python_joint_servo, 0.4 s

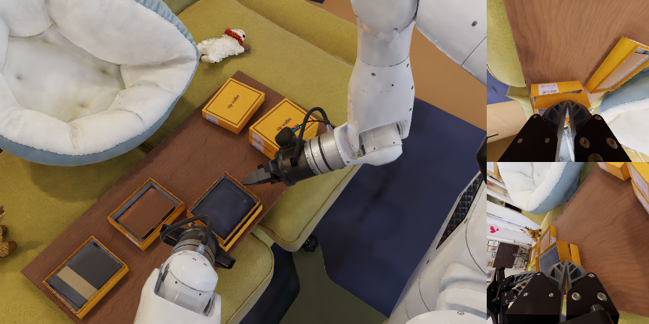R joints 9 -81 -92 -112 -149 -31 63, 424 -81 70, 67 53 -52, -11 -62 -78, 0. L joints 23 -30 15 -107 142 -15 9, 432 61 78, 40 -57 -71, 91 24 32, 0. Camera 114 362 974, 32 -45 -83, -81 -59 0
right.servo_j([0.162, -1.409, -1.611, -1.957, -2.600, -0.548, 1.106])
right.gripper.move(0.000)
left.servo_j([0.408, -0.523, 0.254, -1.864, 2.484, -0.260, 0.162])
left.gripper.move(0.000)

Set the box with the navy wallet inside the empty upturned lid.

right.servo_j([0.216, -1.438, -1.619, -1.985, -2.616, -0.457, 1.045])
left.servo_j([0.393, -0.539, 0.246, -1.829, 2.427, -0.272, 0.256])
